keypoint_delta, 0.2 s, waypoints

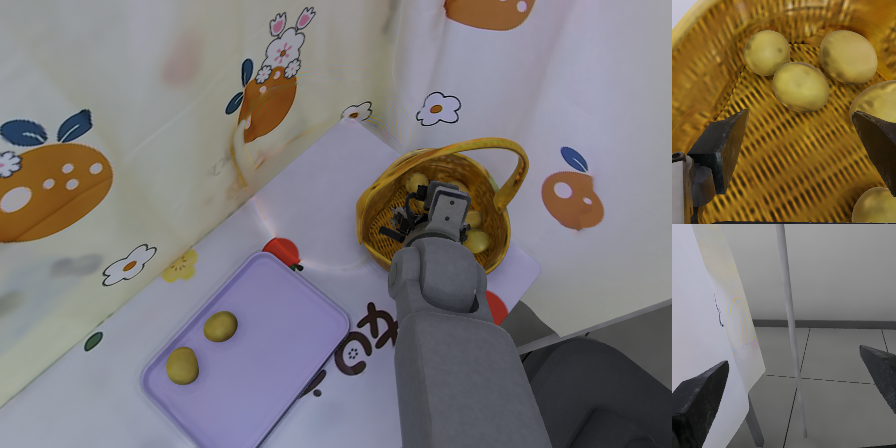R 517 551 504, -85 28 45, 48 1 88, 88. L 157 677 321, 17 75 64, 96 1 -26, 69. Camera 753, -1 91 41, 100 1 0

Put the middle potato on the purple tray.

L504506509499500501499499501
